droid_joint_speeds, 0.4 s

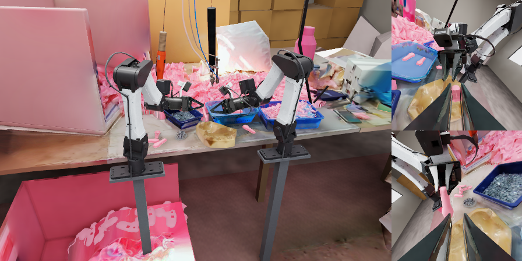R joints 22 86 24 36 -63 8, 224 -55 131, 3 98 -20, 84 -13 -52, 22. L joints -30 92 32 42 65 -12, 222 8 163, -10 -99 -13, -89 3 46, 17. Camera -950 274 727, 85 -18 -50, -20 -98 0

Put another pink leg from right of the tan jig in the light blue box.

[0.01, 0.00, 0.00, 0.00, 0.01, 0.00, 0.78, 0.00, 0.00, 0.00, -0.01, 0.00, 0.00, 1.00]
